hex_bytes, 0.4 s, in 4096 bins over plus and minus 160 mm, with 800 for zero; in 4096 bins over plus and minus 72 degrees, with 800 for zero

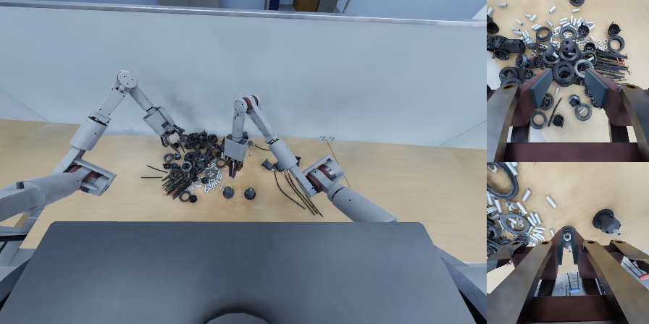R -43 645 304, -12 94 -32, 88 -5 -47, 11. L -286 609 427, 35 91 -23, -54 -1 -84, 51. Base. Head 0 60. Camera 744, 1 87 49, 100 -1 0

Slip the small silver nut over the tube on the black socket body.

59E8768027F7740724FFF80080080080080080056B800800800800800
